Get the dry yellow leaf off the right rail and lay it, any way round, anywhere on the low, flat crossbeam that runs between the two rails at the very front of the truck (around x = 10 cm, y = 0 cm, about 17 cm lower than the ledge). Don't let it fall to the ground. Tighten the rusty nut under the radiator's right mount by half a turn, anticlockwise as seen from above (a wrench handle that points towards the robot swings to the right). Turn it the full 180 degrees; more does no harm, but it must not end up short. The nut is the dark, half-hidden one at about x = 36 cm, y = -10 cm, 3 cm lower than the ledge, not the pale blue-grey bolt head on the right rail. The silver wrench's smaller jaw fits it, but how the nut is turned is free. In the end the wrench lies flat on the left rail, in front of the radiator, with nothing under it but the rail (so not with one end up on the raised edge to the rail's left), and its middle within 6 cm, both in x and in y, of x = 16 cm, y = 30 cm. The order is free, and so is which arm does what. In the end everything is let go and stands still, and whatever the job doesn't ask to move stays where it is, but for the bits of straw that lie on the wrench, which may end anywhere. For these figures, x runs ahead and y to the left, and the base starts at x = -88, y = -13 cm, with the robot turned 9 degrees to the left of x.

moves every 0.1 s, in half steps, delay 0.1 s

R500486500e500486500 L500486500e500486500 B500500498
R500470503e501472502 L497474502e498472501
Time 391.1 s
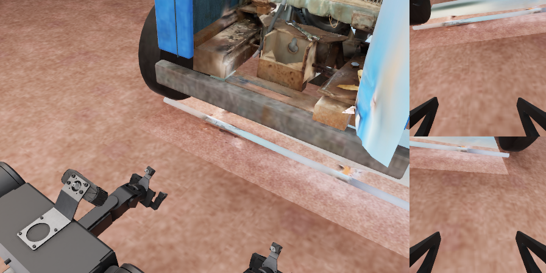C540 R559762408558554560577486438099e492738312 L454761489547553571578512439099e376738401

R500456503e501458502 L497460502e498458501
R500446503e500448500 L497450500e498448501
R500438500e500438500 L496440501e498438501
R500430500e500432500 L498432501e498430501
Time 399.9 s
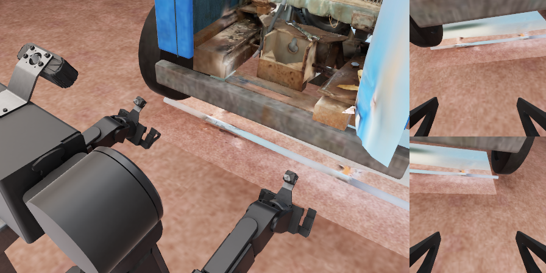C540 R559689407558555560577486438099e493672311 L453688489546554571579512439099e375672402

R502432503e483372508 L504434505e511372489
R502440503e483378508 L504440505e511378489
R504446505e483384508 L504444505e511384489
R502438503e483376508 L505438504e511376489
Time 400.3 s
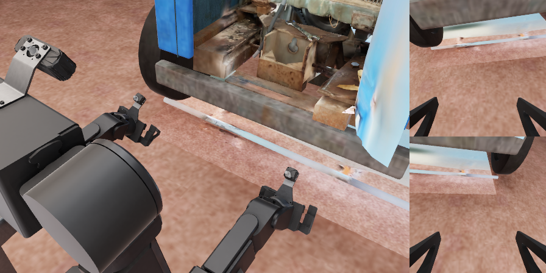C540 R559686407558555560577486438099e493669311 L453685489546554571579512439099e375669402

R502444503e483382508 L502444503e511382489
R502434503e483374508 L504436505e511374489
R502440503e483380508 L504442505e511380489
R502434503e483372508 L504434505e511372489
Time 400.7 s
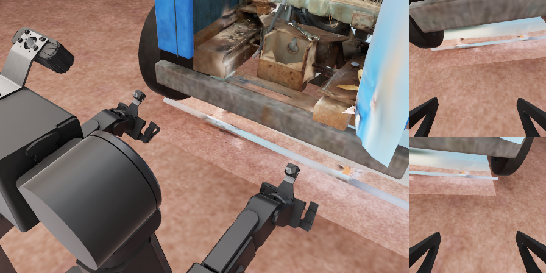C540 R559683407558555559577486438099e493666311 L453682489546554571579512439099e375666402

R502440503e483378508 L504440505e511378489
R502446503e483384508 L504444505e511384489
R502438503e483376508 L504438505e511376489
R502444503e483382508 L502444503e511382489
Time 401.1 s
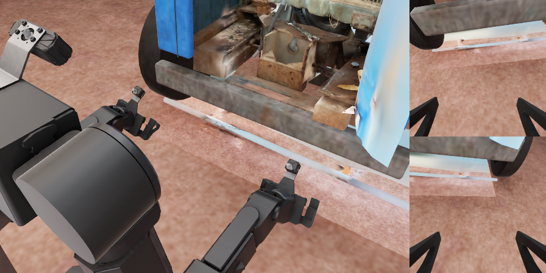C540 R559679407559555560577486438099e493663311 L453679489546554571579512439099e375663402

R502434503e483374508 L504436505e511374489
R502440503e483380508 L504442505e511380489
R502432503e483372508 L504434505e511372489
R502440503e483378508 L504440505e511378489
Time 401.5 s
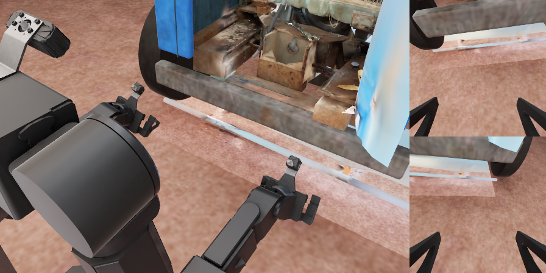C540 R559677407558555559577486438099e493660311 L453676489546554571579512439099e375660402

R504446505e483384508 L504444505e511384489
R502438503e483376508 L504438505e511376489
R503444500e483382508 L502444503e511382489
R502434503e483374508 L504436505e511374489
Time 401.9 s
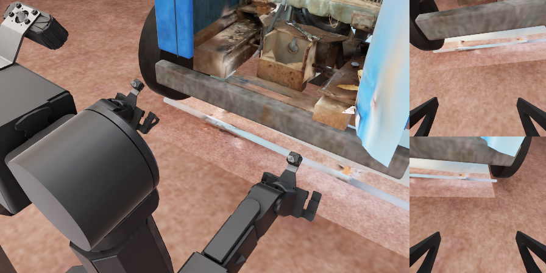C540 R559673407558555560577486438099e493657311 L453673489546554571579512439099e375657402

R502442503e483380508 L504442505e511380489
R502434503e483372508 L504434505e511372489
R502440503e483378508 L504440505e511378489
R502446503e483384508 L504444505e511384489
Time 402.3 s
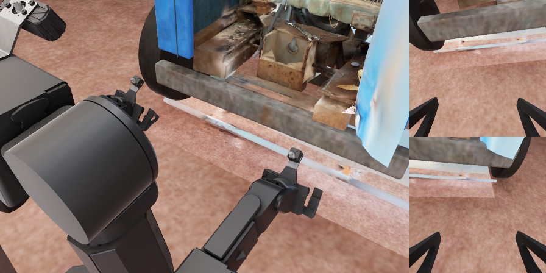C540 R559671407558555559577486438099e493654311 L453670489546554571579512439099e375654402

R502438503e483376508 L504438505e511376489
R502444503e483382508 L504444505e511382489
R502448503e483386508 L504448505e511386489
R502452503e483392508 L502454503e511392489
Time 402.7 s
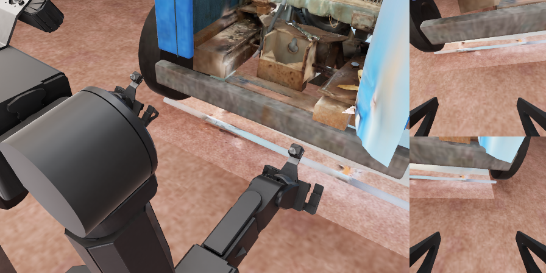C540 R559667407559555560577486438099e493651311 L453667489546553571579512439099e375651402

R501460502e483398508 L502460503e511398489
R501464502e485404507 L500466503e510404490
R502464499e486410505 L500468503e508410491
R502464499e488416504 L500468503e508414491
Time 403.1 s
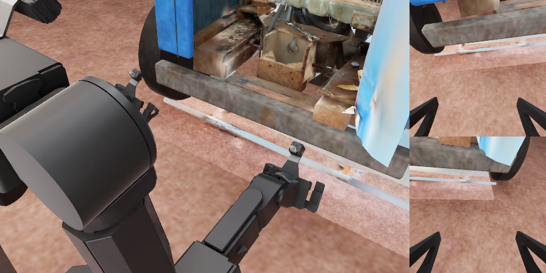C540 R559666407559554560577486438099e493648311 L453665489547552571578512439099e375648402

R503464498e489420506 L498470501e508420491
R503466498e491426505 L500470500e508426491
R500466497e491432505 L497470500e507432492
R499466498e491438505 L497470500e505438494
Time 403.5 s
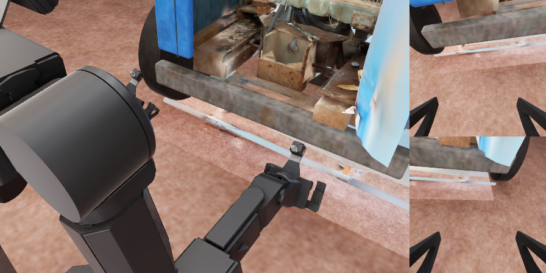C540 R560666407559554560577485438099e493645311 L454665490547552571578513439099e375645402

R500466500e491444505 L496470501e505444496
R500466500e492450506 L497472500e505450496
R499466498e494456505 L496472501e503454498
R498466501e497460502 L497472500e502460499
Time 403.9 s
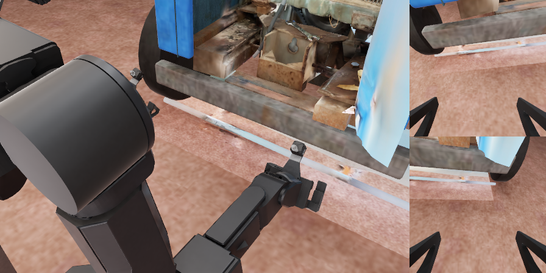C540 R560665407559554560577485438099e493642311 L454664490547552571578513439099e376642402

R498468501e497466502 L497476500e502466499
R498476501e497472502 L497480500e502472499
R498482501e497478502 L497488500e502478499
R498486501 L497492500
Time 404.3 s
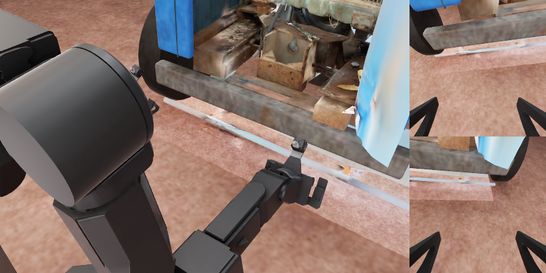C540 R560663407559554560577485438099e492639311 L454662490547553571578513439099e376640402

R498492501 L498496501
R498494501
R500494503
R500494503
R500494503
R498496501
R498496501
R498496501
R500494503
R500494503
R498496501
R498496501
R498496501
R498482501e498486501 L500484500e500484500
R498466501e498470501 L500470500e500470500
R500454503e498458501 L500458500e500458500
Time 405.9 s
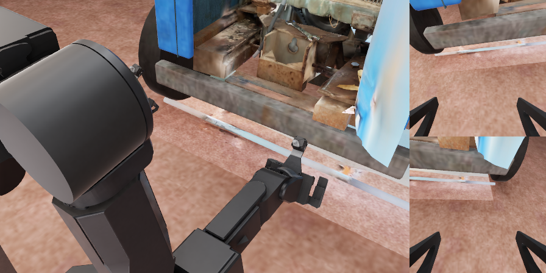C540 R560662407559555560577485438099e492638311 L453661490546553571578513439099e376639402

R500442503e498448501 L500446500e500448500
R500436503e498440501 L500438500e500440500
R498428501e498432501 L500432500e500432500
R498422501e498424501 L502422499e500424500
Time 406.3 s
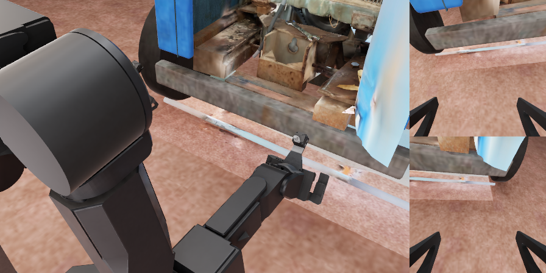C540 R560659407558555560577485438099e492635311 L453658489546554570578513439099e376636402

R500418503e498416501 L504416499e502416499
R501420502e497408502 L507416499e503408498
R500420503e494402502 L504416502e503400498
R498420504e492394503 L504414502e503392498
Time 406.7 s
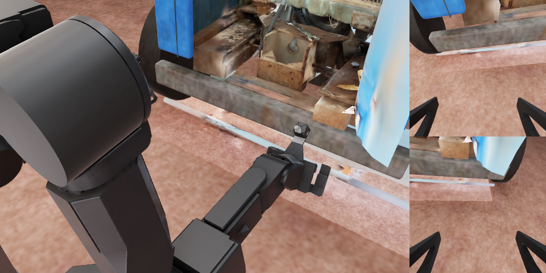C540 R559652407559555559577485438099e492632311 L453652489545555570579512440099e375633402

R498418504e492386503 L507412502e506386495
R501418504e492378503 L510412500e508378494
R502416503e491370505 L510410500e509372493
R504430505e489378506 L511422501e510378490
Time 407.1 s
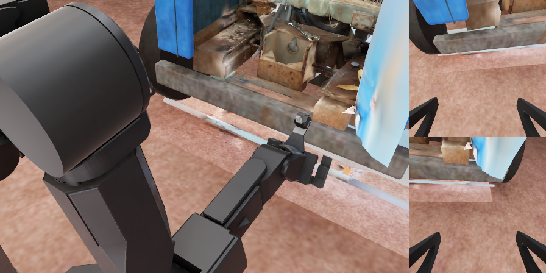C540 R559646407558556559577486438099e493629311 L452646489545555570579512440099e375629402

R502442506e485384507 L510436503e511384489
R501440504e485376507 L508436501e512376486
R502444503e485382507 L507442499e512382486
R501436504e485374507 L507434499e512374486
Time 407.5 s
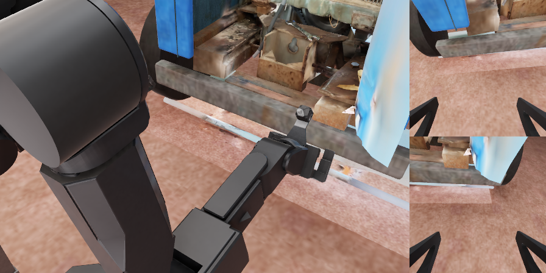C540 R559642407559555560577486438099e493626311 L452641489546554571579512440099e375626403

R502444503e485380507 L507442499e512380486
R501436504e485372507 L508432501e512372486
R502442503e485378507 L508438501e512378486
R502448506e485384507 L508444501e512384486
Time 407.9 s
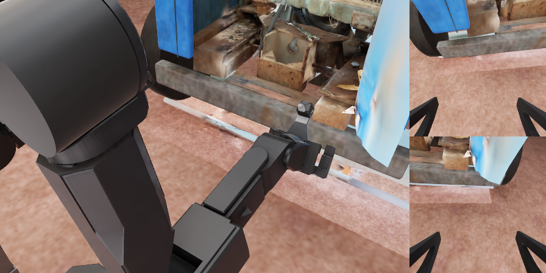C540 R559639407558555559577486438099e493623311 L452638489545555571579512440099e375623403

R502452503e485388507 L508448501e512388486
R501456502e485394507 L507454499e512394486
R501462502e485400507 L504460499e510400487
R500466500e486406505 L504466499e510406487
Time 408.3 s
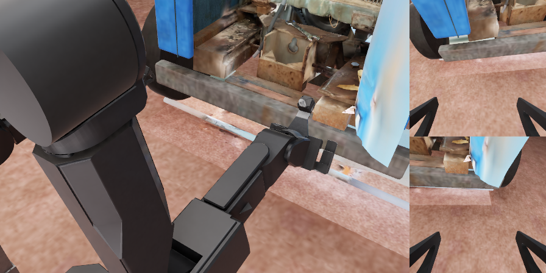C540 R559636407559554560577486438099e493620311 L453635490546553571579512440099e375620403

R502470499e488412504 L503468498e509412488
R502468499e490416503 L503470498e510418490
R503468498e491422505 L503470498e510424490
R500468497e490428503 L504470495e507428489
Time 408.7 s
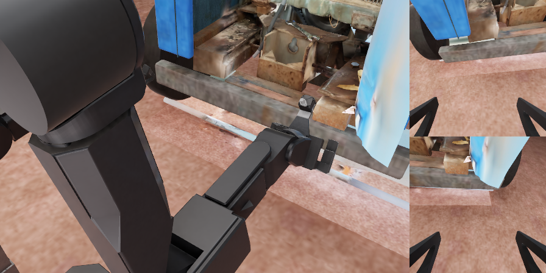C540 R559636407559554561577485438099e493617311 L453635490547552571579513439099e375617403

R500470497e491434505 L502470496e505434491
R500470497e492440503 L502470496e507440492
R500470497e494446505 L501472494e505446494
R500468497e495450504 L501472494e504452495
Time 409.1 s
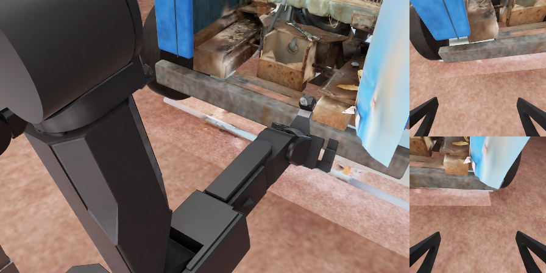C540 R560635407559553561577485438099e493614311 L453634490547552571579513439099e375615402

R499468498e497456502 L501472494e502456496
R499470498e498462501 L501474494e502462496
R497474500e498468501 L501478494e502468496
R498480501e498474501 L501484494e502474496
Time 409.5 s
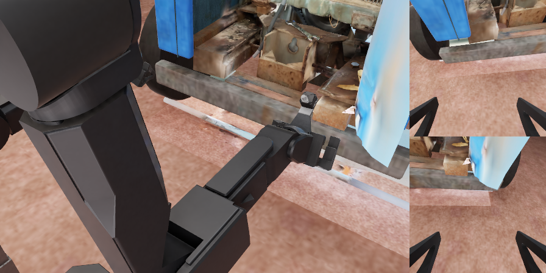C540 R560633407559554560577485438099e493611311 L453632490547552571579513439099e375612402

R498488501e498480501 L502488496e502480496
R497494500 L504494495
L504500495
L504502495
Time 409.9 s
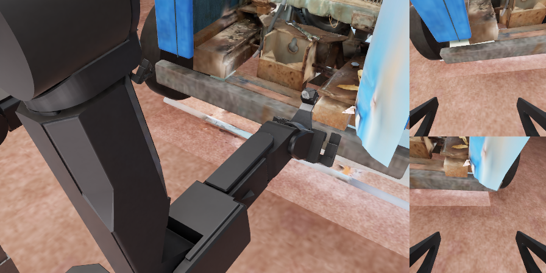C540 R560631407559554560577485438099e493609311 L453631490546553571579513439099e375610402

L504502495
L504502495
L504502495
L504502495
L502502496
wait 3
R494494472501504502494 L483512478497500502500
R487488444501510504494 L464526457491500505500
R483484425501514504500 L449540441488500507500
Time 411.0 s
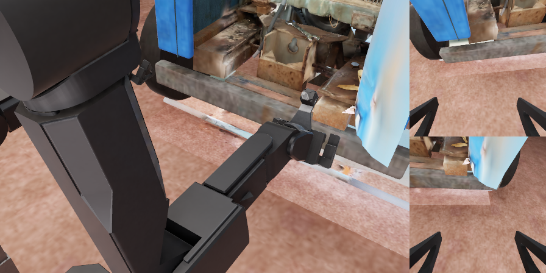C540 R559632404559555559576485437095e491609310 L452632488546554570578513439099e375610401

R491480456503508500500 L462526461492498503500
R491476462506506501493 L469516466494498502500
R488478446504510502493 L462516461493500501500
R487478427504514502500 L450530445490500503500
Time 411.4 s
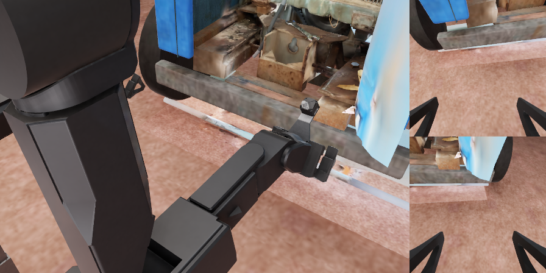C540 R556630394562556555572487432088e485610302 L446638480544560567578511439099e369610394

R489488453502508503500 L459526461491498505500
R489480460504508502493 L466516466494498502500
R488474449504510502493 L463514463494498502500
R482476431504512502500 L448530446488500504500
